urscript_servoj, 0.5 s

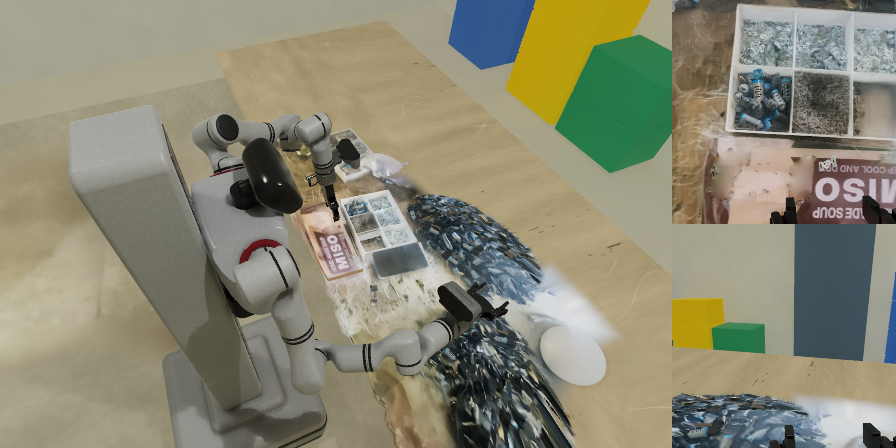R joints 8 113 -59 -87 -108 -48 124, 522 -332 175, 93 25 -25, 26 -97 1, 63. L joints -55 -98 99 116 117 127 -253, 273 140 132, 11 -2 -99, -3 -100 2, 63. Camera -59 -686 1105, 25 60 -76, 92 -39 0
servoj([0.1470, 1.9720, -1.0336, -1.5260, -1.8923, -0.8401, 2.1696]) # right
rq_move(0) # right
servoj([-0.9545, -1.7190, 1.7230, 2.0284, 2.0450, 2.2207, -4.4213]) # left
rq_move(0) # left

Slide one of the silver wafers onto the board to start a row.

servoj([-1.0189, -1.7817, 1.8653, 1.9918, 1.9593, 2.1669, -4.6025]) # left
